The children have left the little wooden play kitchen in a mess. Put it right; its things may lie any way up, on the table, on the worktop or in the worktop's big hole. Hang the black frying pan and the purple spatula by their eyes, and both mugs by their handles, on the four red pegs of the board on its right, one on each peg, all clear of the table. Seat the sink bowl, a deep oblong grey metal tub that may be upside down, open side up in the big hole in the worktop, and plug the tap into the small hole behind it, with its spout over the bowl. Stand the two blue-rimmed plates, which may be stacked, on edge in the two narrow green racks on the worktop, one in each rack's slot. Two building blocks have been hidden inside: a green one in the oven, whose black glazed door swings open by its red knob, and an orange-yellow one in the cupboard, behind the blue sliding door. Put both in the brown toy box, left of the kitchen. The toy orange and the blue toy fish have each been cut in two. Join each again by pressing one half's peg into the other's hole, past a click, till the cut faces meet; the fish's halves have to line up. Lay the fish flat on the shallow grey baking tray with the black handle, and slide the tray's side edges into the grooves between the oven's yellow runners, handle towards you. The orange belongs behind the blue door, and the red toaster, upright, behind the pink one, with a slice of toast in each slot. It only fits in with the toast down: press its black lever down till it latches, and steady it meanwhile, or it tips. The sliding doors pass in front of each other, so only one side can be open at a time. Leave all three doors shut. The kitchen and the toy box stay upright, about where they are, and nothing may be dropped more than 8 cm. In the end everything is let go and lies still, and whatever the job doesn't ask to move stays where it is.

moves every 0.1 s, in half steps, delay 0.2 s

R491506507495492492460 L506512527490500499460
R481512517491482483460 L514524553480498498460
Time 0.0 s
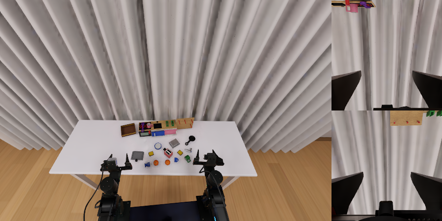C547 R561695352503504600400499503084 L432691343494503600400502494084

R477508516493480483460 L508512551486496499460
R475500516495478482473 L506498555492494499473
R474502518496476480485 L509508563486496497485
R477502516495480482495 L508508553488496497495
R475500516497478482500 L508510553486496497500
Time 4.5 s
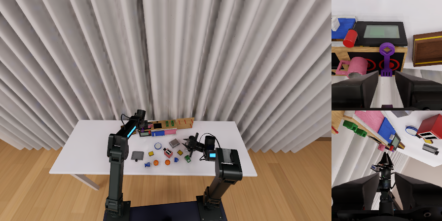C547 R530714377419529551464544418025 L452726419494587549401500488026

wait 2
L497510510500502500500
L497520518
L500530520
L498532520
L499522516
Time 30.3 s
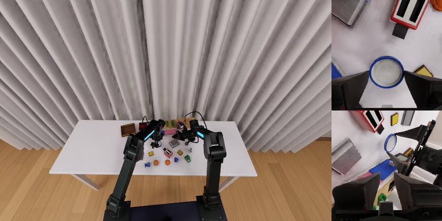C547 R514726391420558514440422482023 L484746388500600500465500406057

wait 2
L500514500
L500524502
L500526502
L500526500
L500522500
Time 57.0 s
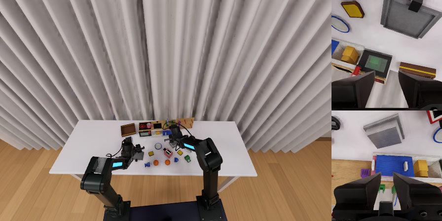C547 R518732396489577563402502482020 L447731377510565575405528489037

R549488462504500504500 L533512541509498511500
R549488460504498504500 L535512543509498511500
R549488460504498504500 L535512543509498511500
R549488462506498504500 L533512541509498511500
R549490462506498504500 L535512543509498513500
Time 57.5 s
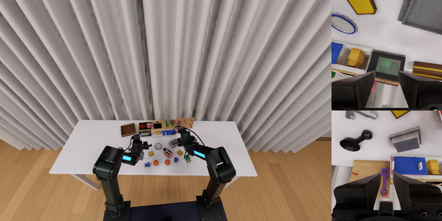C547 R533728387492574567401502486020 L457735386507562579402521492037

R547490462504498504500 L533512541507500513500
R547490462504496504500 L535514541507500513500
R549490460504496504500 L535516539507500513500
R547490462504496504500 L533516537507500513500
R545488461504496504500 L533514539507500513500
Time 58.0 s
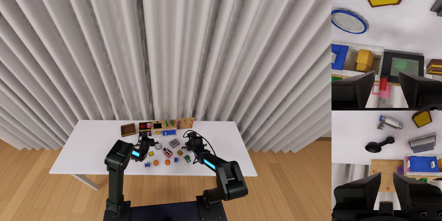C547 R548725378494570571401502490020 L467739396504558582401514495037

R545490459504496504500 L533516541507498513500
R541494461502496504500 L531516535507500513500
R520498474502494504500 L516512521505498510500
R512498479500494504500 L513510519503498508500
R512496479502494506500 L512508521504498506500
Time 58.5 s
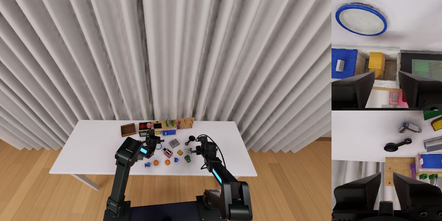C547 R562721371497566575400502494020 L477742404502554584400507498037

R514496479502494506500 L513512517504498506500
R508498481500494504500 L509512513501498508500
R501498486500492504500 L505510510501498508500
R499498488500494504500 L503508508502498506500
R497500488500494506500 L502510506
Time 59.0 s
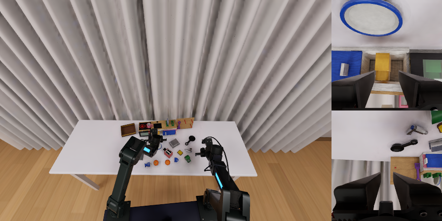C547 R568720367497565576400502495020 L481743408501551586400503499037

R497500490502494506500 L503510508
R497500490502494506500 L503508508502498506500
R497498492502492504500 L502510506502498506500
R493498493500492504500 L498508502
R486500497500492504500 L496506502
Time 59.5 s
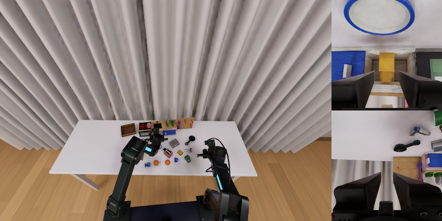C547 R572719365498564577400502495020 L483744410500550586400502499037

R484500499500494506500 L494504502
R484498499502494506500 L494504502
R484498499500494506500 L494504502
R484500499500494506500 L494504502
R488500499 L496504500
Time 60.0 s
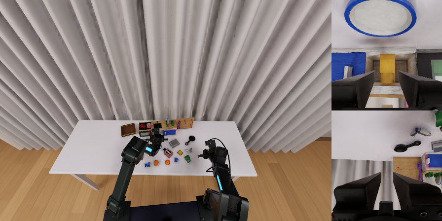C547 R572719364497564577400502494020 L483744410500550587400501499037

R494500502
hold
hold
hold
hold
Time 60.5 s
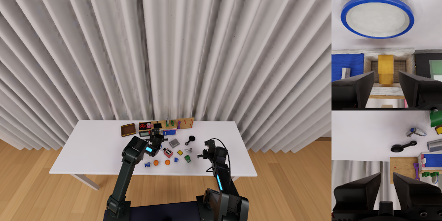C547 R570719364494564576400500492020 L482745411498550587400500498037

hold
L501502516
L501506534
L501510540
L497514538
L498512520
L500508506
L500506500
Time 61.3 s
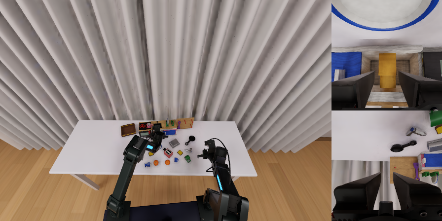C547 R570719364494564576400500492020 L483746418498549587400500498037

L502504500
L502504500498502500479
L502502500498502500479
L500504498498502500486
L500502498498500500487
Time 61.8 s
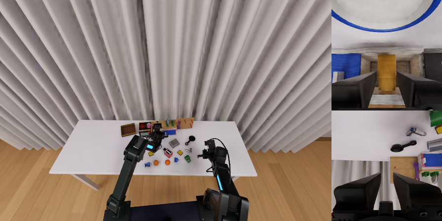C547 R570719364494564576400500492020 L483746418498549587400500498030

L502502478498500500487
L504502454
L505504442
L509502441
L507502462
L505502466
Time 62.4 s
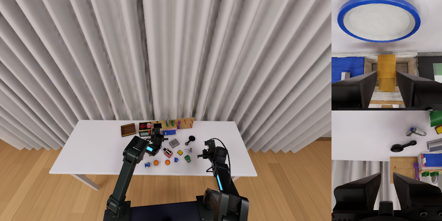C547 R570719364494564576400500492020 L483747412498550587400499499030

L503500464
L503500462
L502500476
L501496482
L501492482
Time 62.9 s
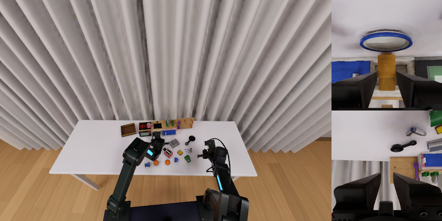C547 R570719364494564576400500492020 L484747403499550586400499499029

L501490482
L499490484
L499488486
L501486488
L501484490
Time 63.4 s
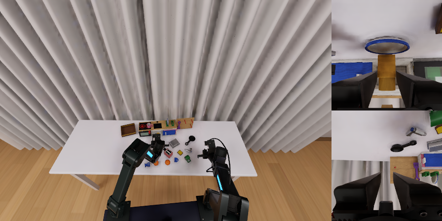C547 R570719364494564576400500492020 L485747399499552586400499499029

L498486494
L498488500
L498490502
L500490502
L500490502
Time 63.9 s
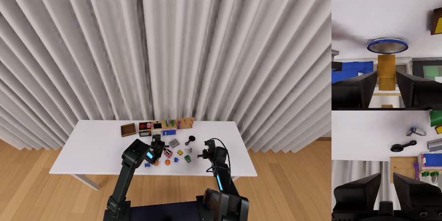C547 R570719364494564576400500492020 L485746397499552586400499499029

L500490502
L500492502
L500496500
hold
hold
hold
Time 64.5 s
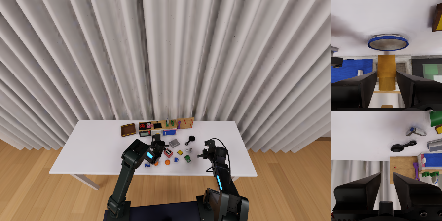C547 R570719364494564576400500492020 L485745397498550586400499498029

hold
L474470480
L447442460
L433424455
L429428454498504500490
L427434456496506502490
L425436460498506502490
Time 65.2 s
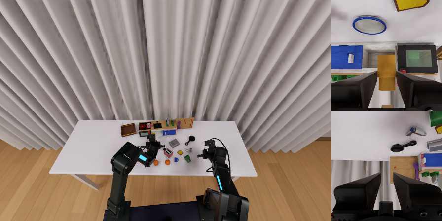C547 R570719364494564576400500492020 L475733390498549587400501497029

L420438466498506502490
L418438469496506502490
L414442477496506504490
L411448483496506504490
L420462492496508504490
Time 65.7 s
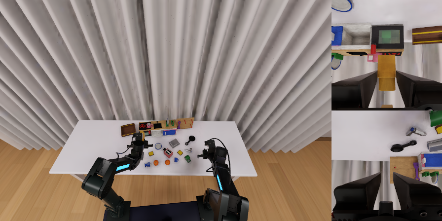C547 R570719364494564576400500492020 L455715382499548588400502498029

L434472501496508502490
L441474505496508502490
L440478517498508500490
L440484527498508500490
L441490531498508500490
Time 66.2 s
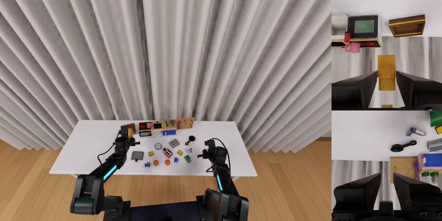C547 R570719364494564576400500492020 L435706382499550587400500498029

L451502540500508500490
L456512551500508500490
L461516555502508500490
L471522560504506500490
L483532563504506500490
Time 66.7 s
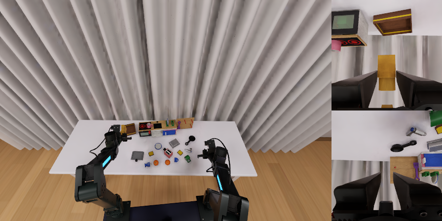C547 R570719364494564576400500492020 L421708391501552586400501500029

L489536561502506500490
L495538560504506500490
L501542560504506500490
L507546559504506500490
L513546557
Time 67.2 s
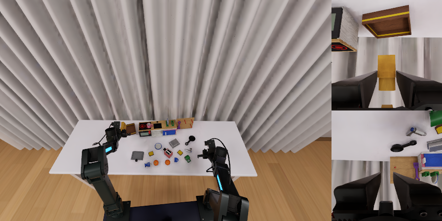C547 R570719364494564576400500492020 L417718405502551586400501501029

L516548555
L516550553
L518552552
L520550548
L521544540
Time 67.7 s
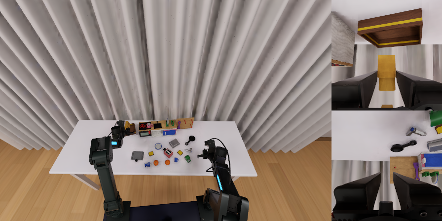C547 R570719364494564576400500492020 L419731417504551586400501503029

L514532531
L507530519
L503528508
L502530502
L502516502
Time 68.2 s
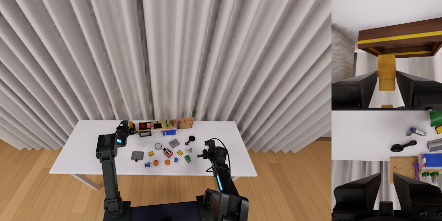C547 R570719364494564576400500492020 L423740424504550586400501504029

L502512502
L502512504
L500518502
L500518502
L502516502
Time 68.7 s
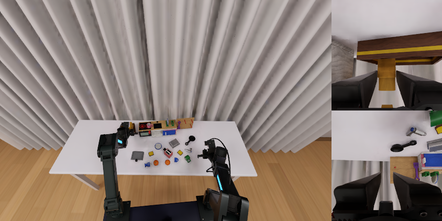C547 R570719364494564576400500492020 L423744424503550586400501503029

L502514502
L502510502
L502504502
hold
hold
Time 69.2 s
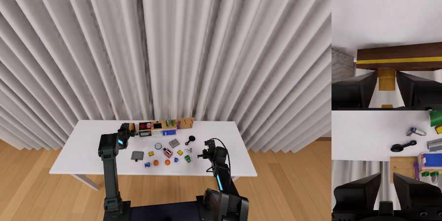C547 R570719364494564576400500492020 L423747424503550586400501503029

hold
hold
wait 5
R478506498500484496535 L502500500500502500514
R456512496499470490535 L500500500500502500514
R440518493497460488522 L500500500500502500510
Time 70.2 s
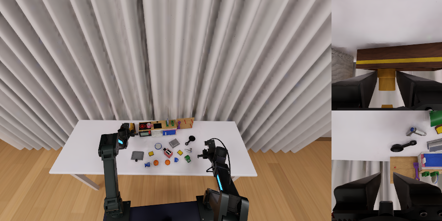C547 R570719364493564576400500491026 L423747424504550586400501504030

R441520491495458488505
R443520491495458488500 L499494486
R443520491495458488500 L498486472
R441518491497456488500 L497478464
R441518491497456488500 L495474465
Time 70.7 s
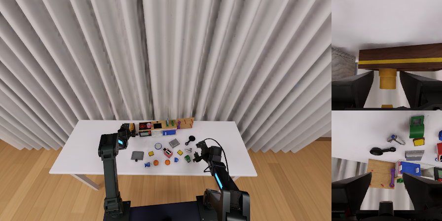C547 R557723363477568570408508462054 L423747423505551586400501505041

R441518491497456488500 L495474457498498502500
R441518491497458488500 L494474447496496502500
R441518489497458488500 L493474443496496502500
R443520489497458488500 L491478443494494502500
R443520489495458488500 L489478443494494502500
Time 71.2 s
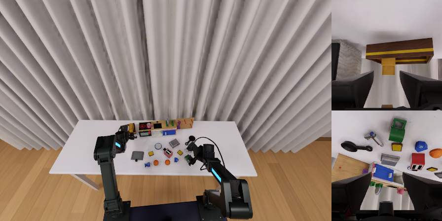C547 R543727362462572558427515434054 L423741412504552586400501504041

R441520487495458490500 L491478441494496500500
R441518487495456490500 L489482441494496500500
R441520487495456490500 L491482441494496502500
R443520485495458488500 L493482439494496502500
R443520485495458488500 L491482439494496502500
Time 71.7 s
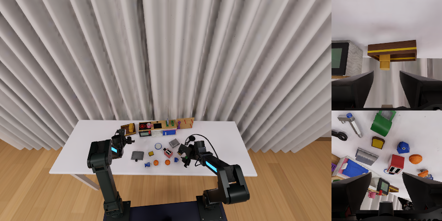C547 R530731361453578541454518413054 L421735399501555584400501501041

R445520486495458488500 L491482439494496502500
R447522484495458488500 L491482439494496502500
R447522484495458488500 L491482439494496500500
R447522484493458487500 L491484439494496500500
R447522484493458487500 L493484439
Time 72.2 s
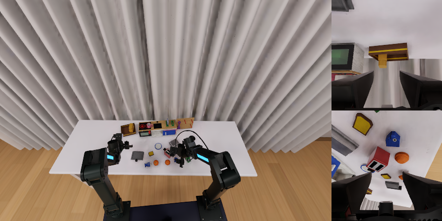C547 R517735360449583525483519403054 L420731386499557582400501498041

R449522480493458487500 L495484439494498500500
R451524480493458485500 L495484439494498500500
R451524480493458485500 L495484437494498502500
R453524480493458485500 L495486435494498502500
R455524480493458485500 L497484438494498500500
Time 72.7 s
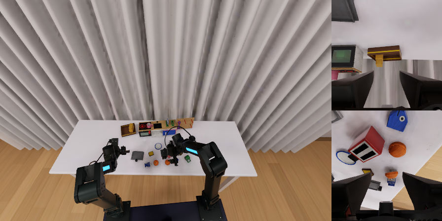C547 R502739358452588504521516403054 L417725371496560580400500495041

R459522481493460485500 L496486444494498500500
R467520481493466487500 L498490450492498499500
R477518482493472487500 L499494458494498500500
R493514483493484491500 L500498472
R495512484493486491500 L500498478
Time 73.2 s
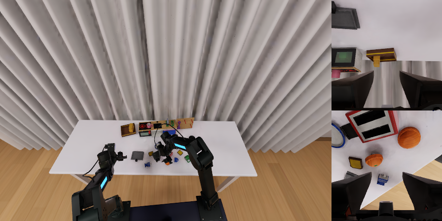C547 R490742357460591490549512414054 L416721359493562578400499492041

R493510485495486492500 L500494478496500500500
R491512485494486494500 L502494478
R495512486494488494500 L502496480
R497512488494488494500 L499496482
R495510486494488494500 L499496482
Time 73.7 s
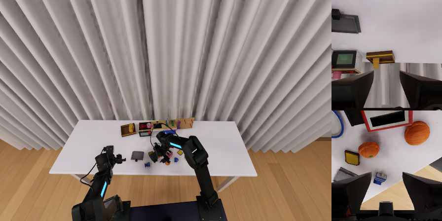C547 R486744357465593485559509420054 L416720354493564577400499491041

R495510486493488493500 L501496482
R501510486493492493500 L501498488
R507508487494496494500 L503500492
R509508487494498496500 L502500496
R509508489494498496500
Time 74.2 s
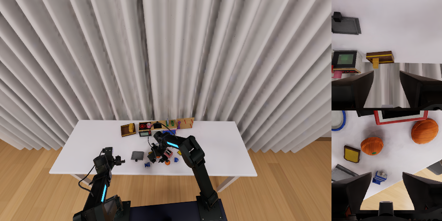C547 R483744357468593482564508424054 L415719351493564577400499491041

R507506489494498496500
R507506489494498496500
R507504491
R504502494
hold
